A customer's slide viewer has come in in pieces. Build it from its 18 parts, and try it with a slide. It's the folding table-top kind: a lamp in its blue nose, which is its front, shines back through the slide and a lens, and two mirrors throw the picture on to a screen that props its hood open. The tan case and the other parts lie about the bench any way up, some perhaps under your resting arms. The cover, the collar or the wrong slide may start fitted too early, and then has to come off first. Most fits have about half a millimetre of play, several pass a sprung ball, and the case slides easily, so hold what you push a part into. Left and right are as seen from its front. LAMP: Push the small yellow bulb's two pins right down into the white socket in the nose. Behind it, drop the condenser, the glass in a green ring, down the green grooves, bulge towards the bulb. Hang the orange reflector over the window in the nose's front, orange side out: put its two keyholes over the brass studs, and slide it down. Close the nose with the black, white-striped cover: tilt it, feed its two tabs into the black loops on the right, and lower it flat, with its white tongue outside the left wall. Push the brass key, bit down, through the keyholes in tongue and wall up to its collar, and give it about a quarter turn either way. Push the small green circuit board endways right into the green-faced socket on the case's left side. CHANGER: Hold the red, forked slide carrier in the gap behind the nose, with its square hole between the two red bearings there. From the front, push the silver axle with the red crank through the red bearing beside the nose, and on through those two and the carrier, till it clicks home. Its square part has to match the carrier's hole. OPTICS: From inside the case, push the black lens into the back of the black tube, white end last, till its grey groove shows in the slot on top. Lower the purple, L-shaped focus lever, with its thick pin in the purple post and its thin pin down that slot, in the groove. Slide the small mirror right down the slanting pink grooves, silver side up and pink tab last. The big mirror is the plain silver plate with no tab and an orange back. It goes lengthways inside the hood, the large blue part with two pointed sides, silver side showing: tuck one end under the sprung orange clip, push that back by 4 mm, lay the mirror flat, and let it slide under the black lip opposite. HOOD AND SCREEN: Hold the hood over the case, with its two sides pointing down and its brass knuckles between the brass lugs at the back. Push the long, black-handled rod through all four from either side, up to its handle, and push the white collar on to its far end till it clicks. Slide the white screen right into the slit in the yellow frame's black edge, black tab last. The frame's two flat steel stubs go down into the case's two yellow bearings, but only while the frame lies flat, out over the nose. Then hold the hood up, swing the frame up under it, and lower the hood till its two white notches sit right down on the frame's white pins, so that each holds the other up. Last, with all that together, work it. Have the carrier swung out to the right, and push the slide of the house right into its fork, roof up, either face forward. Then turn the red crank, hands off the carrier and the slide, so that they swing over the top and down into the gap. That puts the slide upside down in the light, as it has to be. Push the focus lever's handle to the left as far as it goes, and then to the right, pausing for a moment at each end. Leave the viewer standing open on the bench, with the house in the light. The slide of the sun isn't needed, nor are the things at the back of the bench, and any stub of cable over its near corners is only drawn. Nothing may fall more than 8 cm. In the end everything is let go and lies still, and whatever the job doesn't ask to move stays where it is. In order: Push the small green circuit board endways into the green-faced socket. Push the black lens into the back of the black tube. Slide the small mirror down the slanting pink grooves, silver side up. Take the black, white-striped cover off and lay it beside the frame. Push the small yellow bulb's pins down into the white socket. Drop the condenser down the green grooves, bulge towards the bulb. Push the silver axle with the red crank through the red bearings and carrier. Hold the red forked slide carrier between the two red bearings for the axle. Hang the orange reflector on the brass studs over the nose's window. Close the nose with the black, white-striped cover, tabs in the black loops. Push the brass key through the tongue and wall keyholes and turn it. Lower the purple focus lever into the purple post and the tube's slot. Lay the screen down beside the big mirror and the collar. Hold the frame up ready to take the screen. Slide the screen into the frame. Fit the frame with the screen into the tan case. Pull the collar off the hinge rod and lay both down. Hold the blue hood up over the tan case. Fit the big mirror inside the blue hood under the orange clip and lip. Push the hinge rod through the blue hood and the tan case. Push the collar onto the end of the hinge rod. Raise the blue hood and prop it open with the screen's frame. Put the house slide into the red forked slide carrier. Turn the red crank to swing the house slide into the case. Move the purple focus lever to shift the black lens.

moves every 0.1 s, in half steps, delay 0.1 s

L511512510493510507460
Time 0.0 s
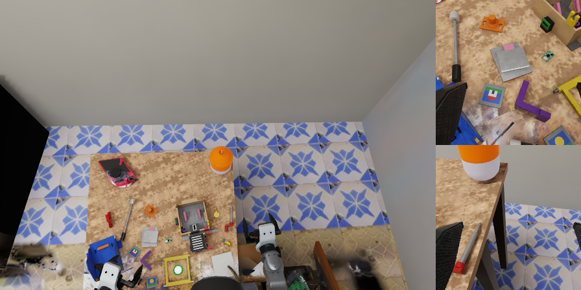C564 R538755309481531593598502519083e550745223 L436755274531556577594493467082e450737205

L522522517486522514460
L536542530476538527460
L547554537469548532477
L554564542464554537490
L555568540460554537500
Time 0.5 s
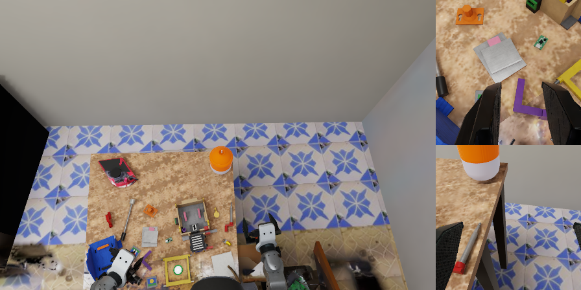C564 R538755309481531593598502519083e550745223 L442761280537571559584501446028e443735212

L555570536460554539500
L552572534460552539500
L543566526465546535500
L534560519467540532500
L523546509474530525500
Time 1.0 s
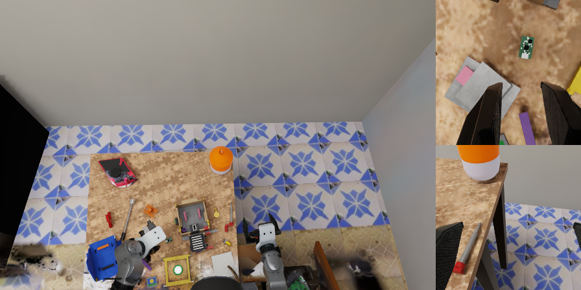C564 R538755309481531593598502519083e550745223 L454774290532591525555504416027e434731234

L513534508481522519500
L502518502488510512500
L499506504495504505500
L497498506
L497494510
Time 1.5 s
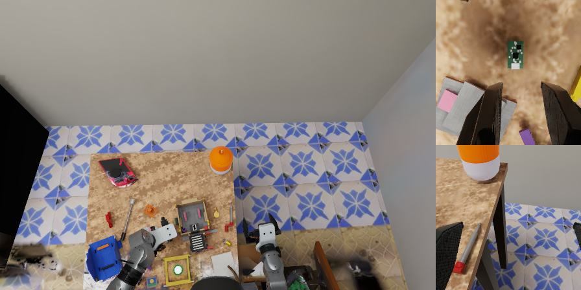C564 R538755309481531593598502519083e550745223 L457780290525596510543498410027e435731243

L499492510
L498492512
L498492512
L498492512
L498492512
L498492512
L499494508
L499496506
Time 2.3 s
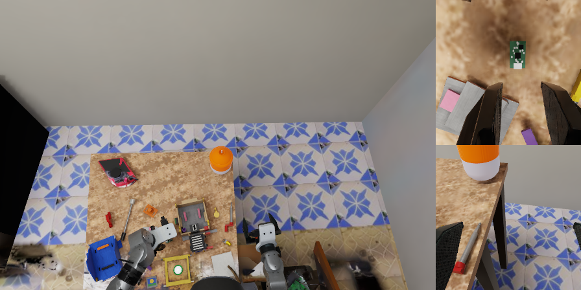C564 R538755309481531593598502519083e550745223 L457779290525596510543498410027e435730243

L499496506
L499496506
L499496506
L499496506
L499496506
L499496504
L499498504
L500498502
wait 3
L500502502
L502508502
L504512503
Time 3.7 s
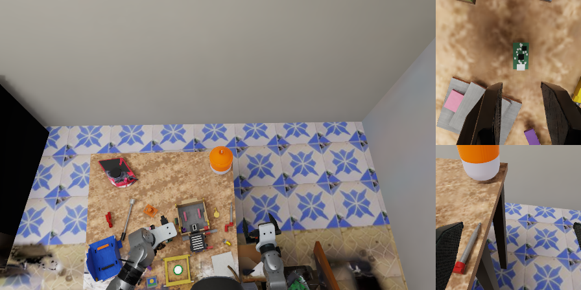C564 R538755309481531593598502519083e550745223 L457779291525596511544499410027e435731243

L504514501
L504514501
L504514501
L504514501
L504516501
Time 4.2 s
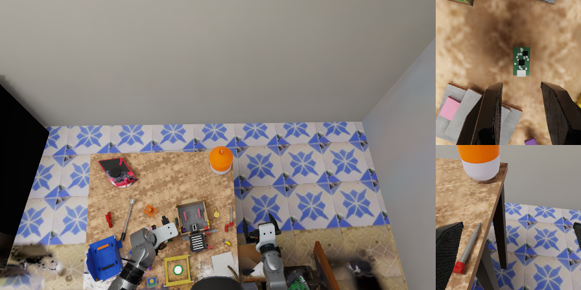C564 R538755309481531593598502519083e550745223 L458782291525596511544498410027e436732244

L504516501
L504516501
L504514501
L504514501
L502510498
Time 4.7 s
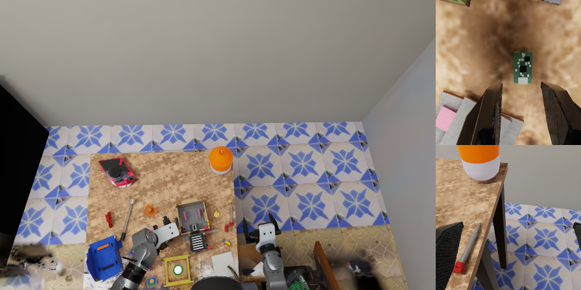C564 R538755309481531593598502519083e550745223 L458784292525596511544499410027e437733244

L502506498
hold
L503502496
hold
hold
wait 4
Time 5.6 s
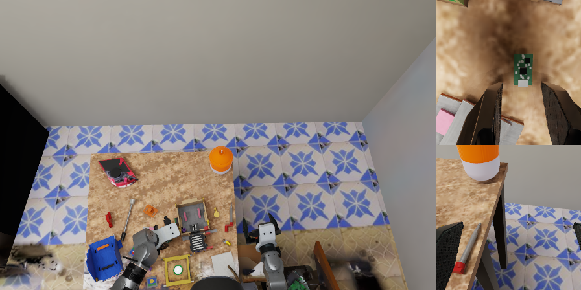C564 R538755309481531593598502519083e550745223 L459785292525596511544499410027e438733244

L500504500
L500508500
L498510500
L498512500500498502472
L498510500500498502472
L496508497498498502486
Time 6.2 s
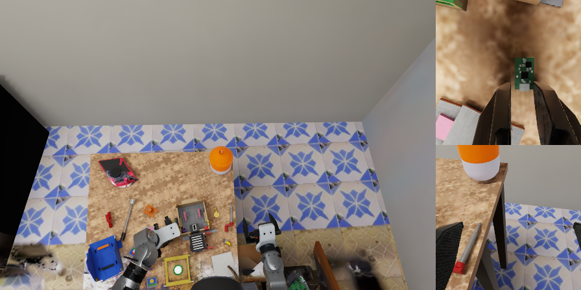C564 R538755309481531593598502519083e550745223 L459786292525596511543499410013e438734244

L497508495498498502488
L497508495498498502488
L497508495498498502488
L497508495
L497508495
L497506495
L497506495
L500500500500500500490
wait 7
R497490492489498508460 L498488500
R495480481477494517460 L498476498
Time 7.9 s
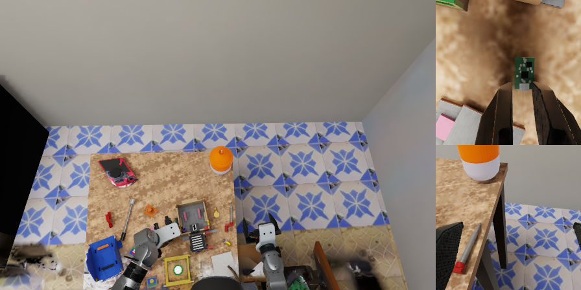C564 R538755309481532593598503519076e549745224 L459786292525596511543499410012e438733244

R474478468462490527460 L500478500
R458488457451486531468 L500486502
R425492447450486527480 L499492504
R404492439451486517493 L497494504
R389486445459488502500e518492567 L497494504
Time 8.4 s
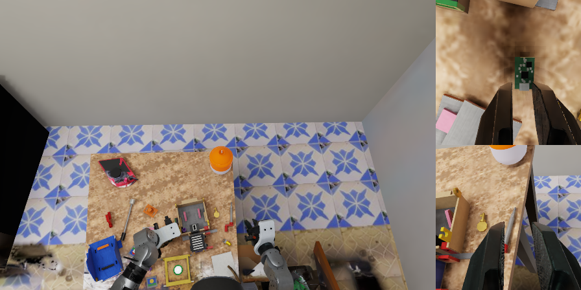C564 R529751303469549581594526521019e545747235 L459783292525596511543499410012e437733244

R371458459469480491500e541484591 L497494506
R361486470468482483500e512484595 L497496504
R360528465461488474500 L495496503
R391580472466492469500 L495496505
R436596499487498468500 L495496503
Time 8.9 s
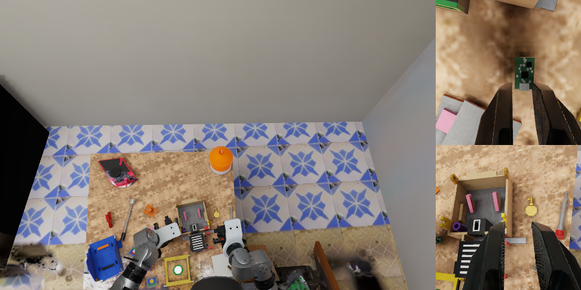C564 R505749298469563571595520524019e542745246 L460783292525596511543499410012e437733244

R469586518500502470500 L495496503
R475572521503502476500 L495496503
R484552516504500484500 L495496503
R486538512504500488500 L497496504
R491518509503500494500 L497496504
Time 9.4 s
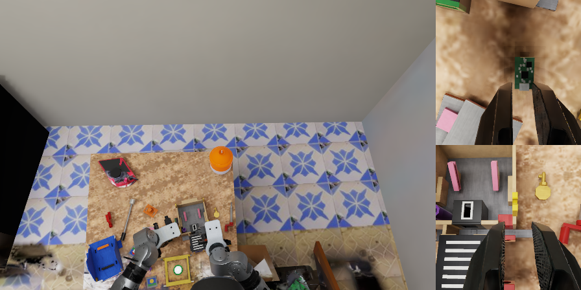C564 R498765300482570569597503522019e539745246 L459783292525596511543499410013e437733244

R493504505 Le493492505
R493496503 L498498502
R493496503
R493494503 L508500497
R493496503 L504500499
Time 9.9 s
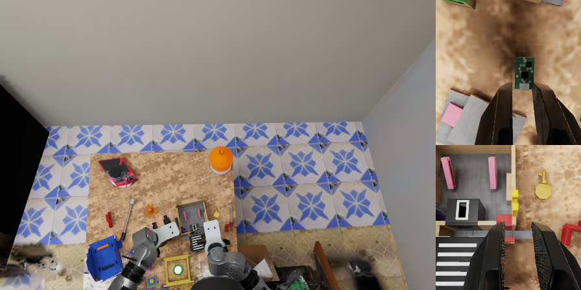C564 R498767301484570569598501522019e539745246 L458783292524596512543500410013e436732245

R493496503 L504500499
R493496503 L504500499
R493496503 L504500501
R493494503 L504500499
R496496501 L504500499
hold
L504500499
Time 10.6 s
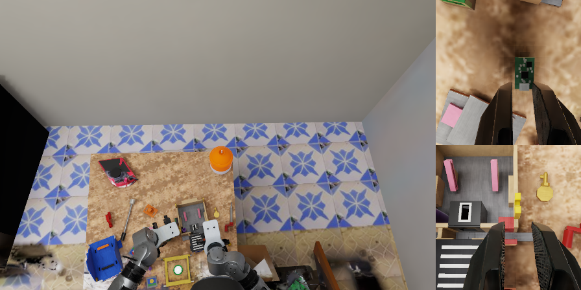C564 R497767301483570570598502522019e539745246 L458783292524596512543500410013e436732245

hold
hold
hold
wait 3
R499502506
R499506510
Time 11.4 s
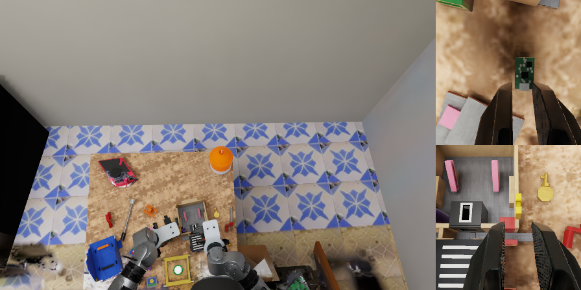C564 R497767301483570570598502522019e539745247 L459783292524596511543499410013e436732245

R500508512
R502510512
R502512514500502498500
R502512514
R502514514
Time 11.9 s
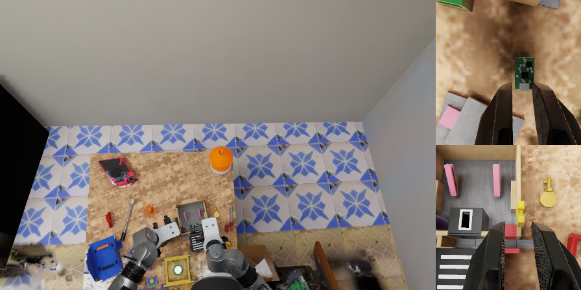C564 R496768303483570570597501523019e539745248 L459783292524596511543499410013e436732245

R500514512
R502512512
R502512512
R502512514
R502512512
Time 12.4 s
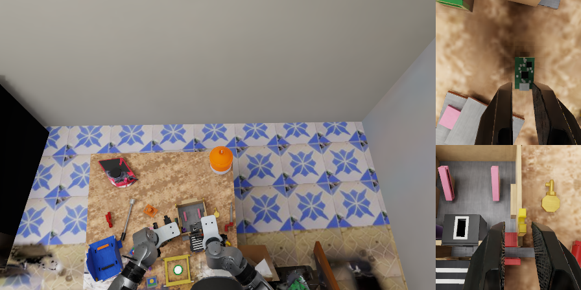C564 R496771306483570570597501523019e539744250 L459783292524596511543499410013e436732245

R503508508
R505504505
R503500505502502498482
R503500505502502500482
R502500502502500500493
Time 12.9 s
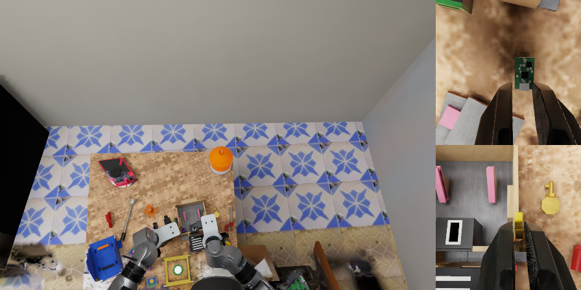C564 R496772307484570570598500522006e538744250 L459783292524596511543499410013e436732245

hold
hold
R504500503
R504500503
hold
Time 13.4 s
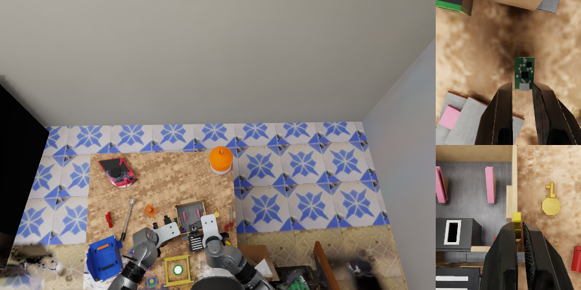C564 R496772307483569570597501522005e539744250 L459783292524596511543499410013e437732245

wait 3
L497496524506498501490
L494494544510496501490
L492498539508496501490
L491504531
L492504529498500502490
